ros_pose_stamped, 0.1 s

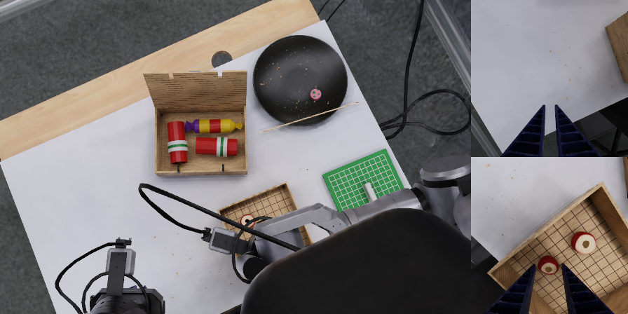R 146 -10 64, 11 13 -99, 77 -64 0, 39. L 174 226 131, 26 -15 -95, -44 -90 2, 16. Camera 171 29 1129, 15 -7 -99, -43 -90 0
right_pose: {position: {x: 0.1457, y: -0.0099, z: 0.0636}, orientation: {x: -0.903, y: -0.421, z: -0.077, w: 0.038}}
right_gripper: {position: 0.0385}
left_pose: {position: {x: 0.1744, y: 0.2255, z: 0.1309}, orientation: {x: 0.963, y: -0.220, z: 0.145, w: 0.046}}
left_gripper: {position: 0.0156}

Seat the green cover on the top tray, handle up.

right_pose: {position: {x: 0.1453, y: -0.0103, z: 0.0646}, orientation: {x: -0.904, y: -0.419, z: -0.077, w: 0.039}}
right_gripper: {position: 0.0400}
left_pose: {position: {x: 0.1742, y: 0.2254, z: 0.1309}, orientation: {x: 0.963, y: -0.220, z: 0.145, w: 0.046}}
left_gripper: {position: 0.0160}
